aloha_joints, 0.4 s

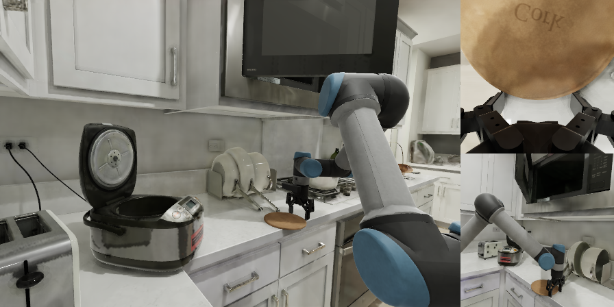R joints -218 -51 90 -129 -90 -126, 612 -311 9, 0 1 -100, 100 -4 0, 85. Camera -21 568 393, 80 -59 -9, -59 -81 3
[-3.809, -0.883, 1.566, -2.252, -1.567, -2.197, 1.00]

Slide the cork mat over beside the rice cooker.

[-3.689, -0.912, 1.618, -2.273, -1.570, -1.960, 1.00]
